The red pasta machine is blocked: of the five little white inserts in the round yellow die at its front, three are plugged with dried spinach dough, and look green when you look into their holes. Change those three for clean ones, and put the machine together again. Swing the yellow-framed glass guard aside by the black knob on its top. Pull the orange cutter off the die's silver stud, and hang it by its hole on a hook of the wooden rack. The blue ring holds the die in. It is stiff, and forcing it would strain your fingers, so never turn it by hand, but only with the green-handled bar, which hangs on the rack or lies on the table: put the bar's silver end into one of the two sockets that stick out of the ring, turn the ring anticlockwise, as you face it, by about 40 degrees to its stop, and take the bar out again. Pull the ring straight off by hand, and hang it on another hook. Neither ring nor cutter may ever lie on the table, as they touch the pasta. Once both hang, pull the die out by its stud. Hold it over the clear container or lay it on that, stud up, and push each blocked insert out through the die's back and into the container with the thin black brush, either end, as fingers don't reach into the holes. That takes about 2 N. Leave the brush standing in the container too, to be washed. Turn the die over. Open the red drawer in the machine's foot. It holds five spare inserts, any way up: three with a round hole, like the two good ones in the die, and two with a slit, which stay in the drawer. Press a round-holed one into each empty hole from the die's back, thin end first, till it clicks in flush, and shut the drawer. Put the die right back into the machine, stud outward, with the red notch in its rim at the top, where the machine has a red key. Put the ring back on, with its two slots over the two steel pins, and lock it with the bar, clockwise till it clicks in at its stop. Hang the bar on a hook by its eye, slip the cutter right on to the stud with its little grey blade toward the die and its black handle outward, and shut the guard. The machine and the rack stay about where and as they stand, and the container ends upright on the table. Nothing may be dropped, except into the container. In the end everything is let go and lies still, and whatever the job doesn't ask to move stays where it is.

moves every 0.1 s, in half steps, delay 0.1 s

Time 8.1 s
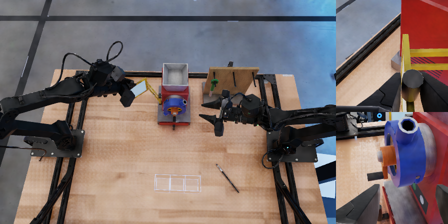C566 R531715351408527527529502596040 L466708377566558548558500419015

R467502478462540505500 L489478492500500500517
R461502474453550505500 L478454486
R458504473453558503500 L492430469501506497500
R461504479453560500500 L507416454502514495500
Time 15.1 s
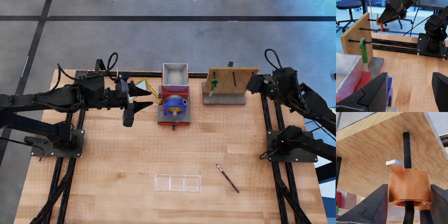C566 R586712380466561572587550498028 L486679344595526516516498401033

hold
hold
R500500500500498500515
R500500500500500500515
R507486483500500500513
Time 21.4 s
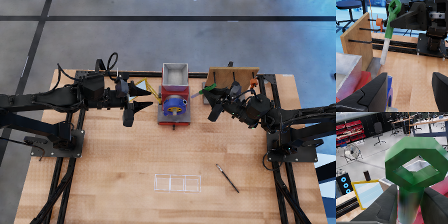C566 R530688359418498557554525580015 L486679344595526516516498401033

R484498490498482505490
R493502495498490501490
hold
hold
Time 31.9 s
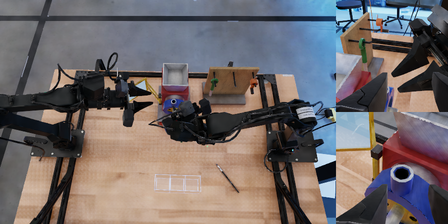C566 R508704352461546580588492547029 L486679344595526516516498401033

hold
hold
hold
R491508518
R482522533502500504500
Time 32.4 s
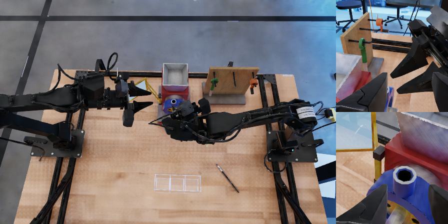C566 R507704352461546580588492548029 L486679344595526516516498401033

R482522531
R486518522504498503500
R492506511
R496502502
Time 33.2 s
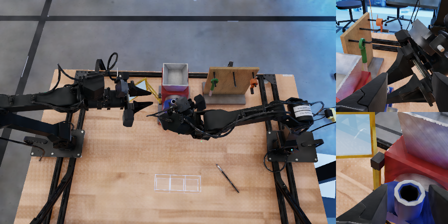C566 R504708358459544580587493548029 L486679344595526516516498401033

hold
R501498502500502500471
R501498502500502500471
R500500500500500500480
R500500500500500500480
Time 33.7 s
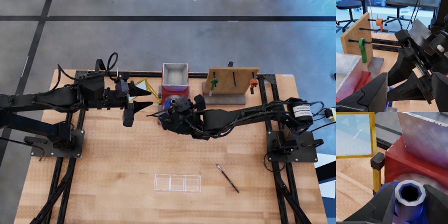C566 R504708358459544580588493548020 L486679344595526516516498401033

R500500500500500500480
R500500487
R499500476
R499500465
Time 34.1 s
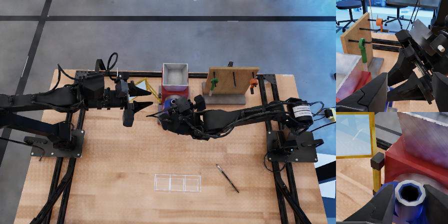C566 R504708357460544581588493547020 L486679344595526516516498401033

R499500456
R496500442
R496500431
R518496422495496507490
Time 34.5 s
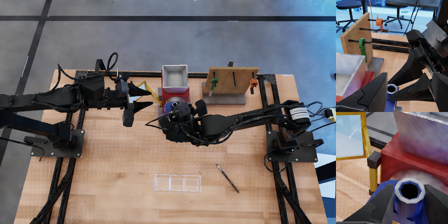C566 R506708353464542583590491543020 L486679344595526516516498401033

R541494414490496511490
R500500500500500500490
R500500500500500500479
R504472471498496510500
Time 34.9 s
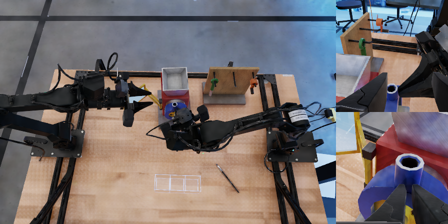C566 R507710349465542584590489543002 L486679344595526516516498401033

R499488489496500506500
R494500505
R497500504
hold
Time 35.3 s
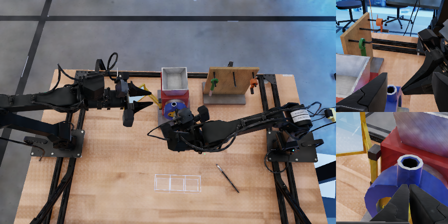C566 R507708348463543583590493544000 L486679344595526516516498401033

hold
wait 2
L505528496495498507493
L511560490491498513493
L516596483487494519486
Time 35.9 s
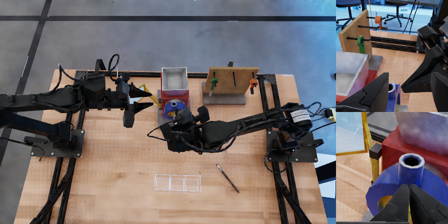C566 R507708347463543582589492544000 L487682344595529515516497401029

L517616481484490521486
L518628478485486520486
L519626480491484518492
L521626483496480515500
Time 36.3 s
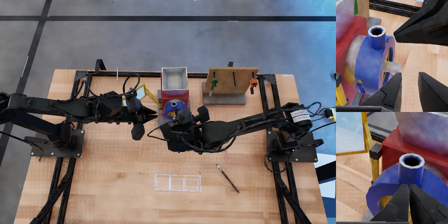C566 R507708347463543582589493544000 L490705339588543519525491403011

L523626487498476514500
L524626495500474513500
L525626501502474514500
L521620507502478514500
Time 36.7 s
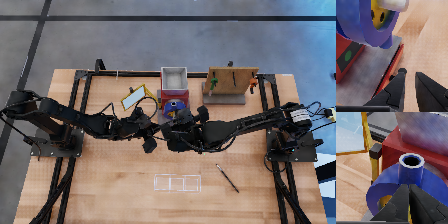C566 R507708347463543582589493544000 L494731337579552532541494409008

L518612509501480515500
L523584516501486511500
L527562520501492506500
L521532525
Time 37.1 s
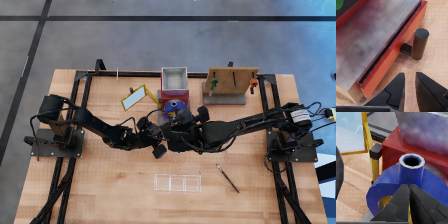C566 R507708347463543582589493544000 L497751340570558542552499414008

L512514530
L503502530500502500500
L498500528500504500500
L496500524500506500500
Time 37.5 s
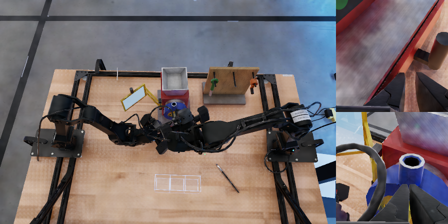C566 R507708347463543582589493544000 L499754345570559541551499414007

L493500528502506499500
L492500530
L492500535503502501500
L492500530
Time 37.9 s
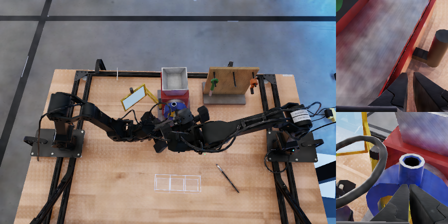C566 R507708347463543582589493544000 L499754345574559533542497409004

L494500525503494501505
L495482540507486497500
L496490524504492498500
L495492522504490498505
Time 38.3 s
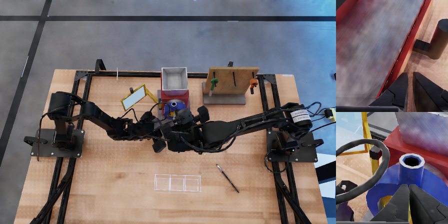C566 R507708347463543582589493544000 L498756345573561530540497408004

L497492521504492498505
L498492523505492497505
L498492523504492498505
L497494521504492498500
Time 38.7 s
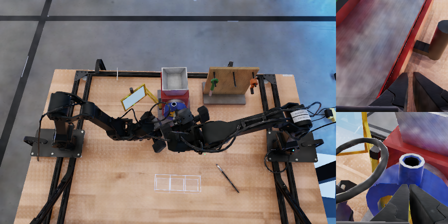C566 R507708347463543582589493544000 L498756345573561530540497409004

L498492523504492498500
L496492529504492498500
L497492535504492498500
L495494540504490498500
L495492545505490497505
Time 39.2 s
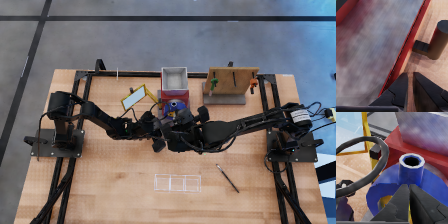C566 R507708347463543582589493544000 L498756345574561528539496408004

L494494547506490499505
L495492549506490499505
L500500500500500500506
L500500500500500500500
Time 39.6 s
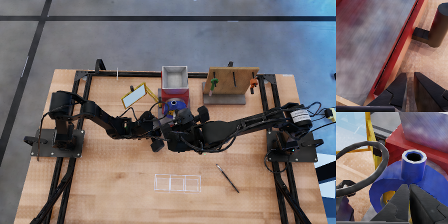C566 R507708347463543582589493544000 L497758346573563528538497408006

L503506483496506502500
L499504485
L501500488
L502500495
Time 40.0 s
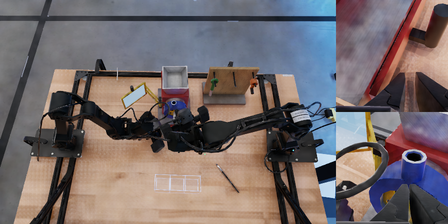C566 R507708347463543582589493544000 L497758345573563528538497407008

hold
hold
hold
hold
R499498503497498499532 L494478492499500498522
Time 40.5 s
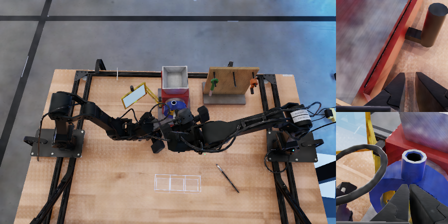C566 R507708347463543582589493544000 L497758344573563528538497407008

R499496507495496498532 L488460479500500500522
R500494509493494499524 L478432477504500489513
R500492509493494499505 L471412481510498480500
R500494509493496499500 L465400483514496473500
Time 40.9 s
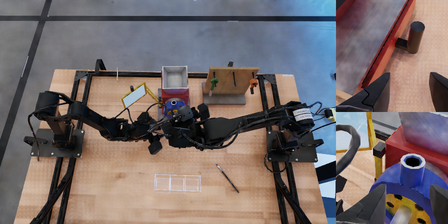C566 R507707349461546580588494547031 L495748341576559529538497407029

R500492509493496499500 L465396482515496471500
R502490508495494498500 L466402485513496472500
R500492509495496498500 L467410487511498472500
R500498504 L473426491511498477500
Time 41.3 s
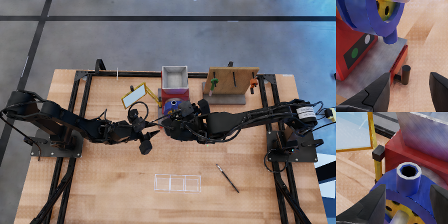C566 R507705350459550576587495550031 L489728338585539535539498408029

L478440491509498482500
L486458494506498488500
L489470496505498491500
L495486498
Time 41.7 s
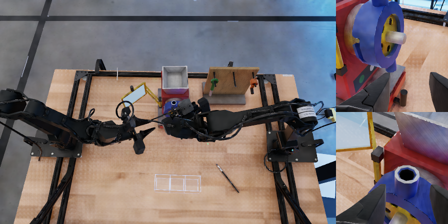C566 R507705351459551576586495550031 L485716336588527538540498408029

L497496499
hold
hold
R493508512498498501500
R486514527496498500500
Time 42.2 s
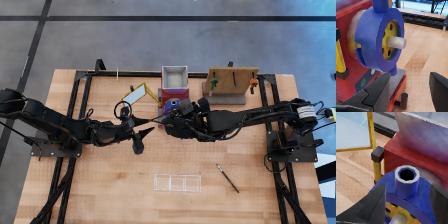C566 R507705351459551575586496550031 L485715336589525539540499408029

R486514527
R489512519497498499500
R493506508
R496502502
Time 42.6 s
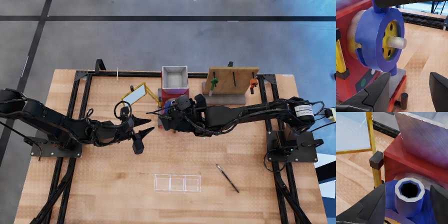C566 R504708355458553574586497551031 L485715336589525539540499408029

hold
hold
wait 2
R500500500500500500468
R501500502500500500468
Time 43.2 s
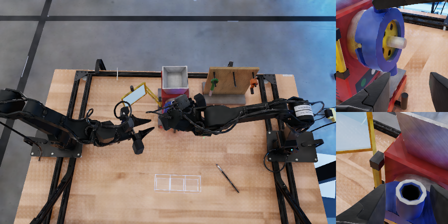C566 R504708356458553573586497552026 L485715336589525539540499408029

R500500500500500500480
R500502500500500500480
R500500500500500500480
R501500497504498500490
R501500497510498502490
R501502497510500502490
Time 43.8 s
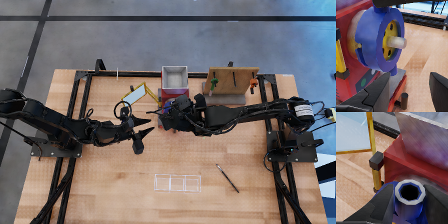C566 R504708355457552574585496552020 L485715336589525539540499408029

R501502497509500500490
hold
hold
hold
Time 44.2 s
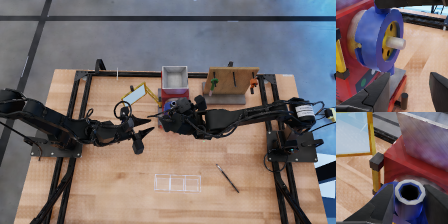C566 R504708355457548577585494552020 L485715336589525539540499408029

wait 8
R500500496
R500500491
R499500489
R499500489
R499498494
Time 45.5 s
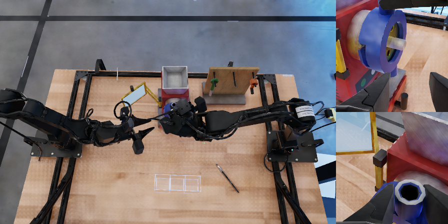C566 R504708353457548576585494552020 L485715336589525539540499408029

R501500493
R500498491
R500498491
R499498489
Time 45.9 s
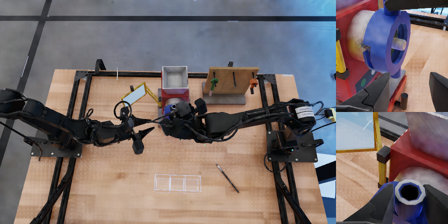C566 R504708352457548576585494552020 L485715336589525539540499408029

R500500491
R500498496
R500498496
R501498493
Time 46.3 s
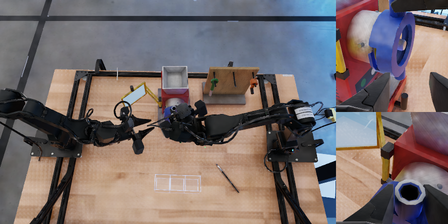C566 R504708350457548576585493552020 L485715336589525539540499408029

R500498491
R500496491
R499496494
R499496498
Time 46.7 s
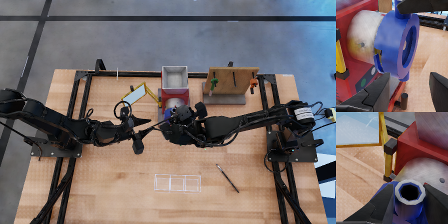C566 R504708348457548576585493553020 L485715336589525539540499408029

hold
R501496502
R501496502
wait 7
R500500478
R499500456
